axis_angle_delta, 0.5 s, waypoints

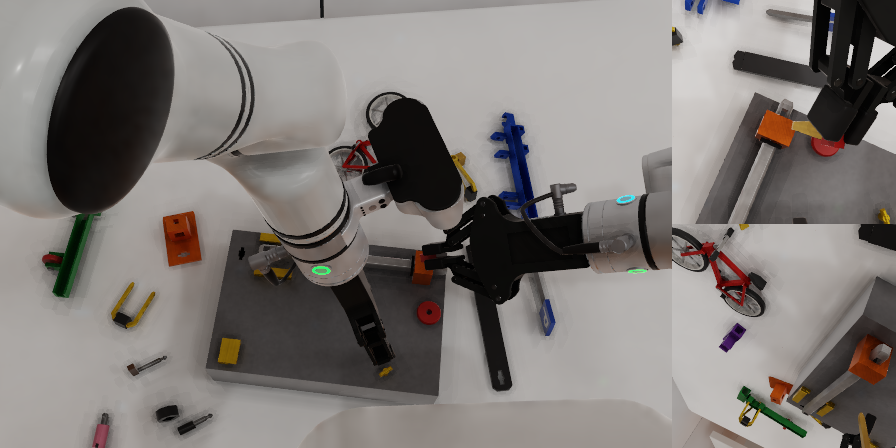R 332 -80 146, 21 80 -57, -89 -8 -44, 6. L 295 -19 98, -9 -24 -97, -97 -19 14, 62. Camera 87 33 753, 42 -4 -91, -10 -100 0

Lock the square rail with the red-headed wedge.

right position: 1.1 -1.4 -0.2; rotation: 0.47 0.76 -0.45 21.9; gripper: 0.0
left position: 0.1 0.0 0.0; rotation: -0.38 -0.22 0.90 0.4
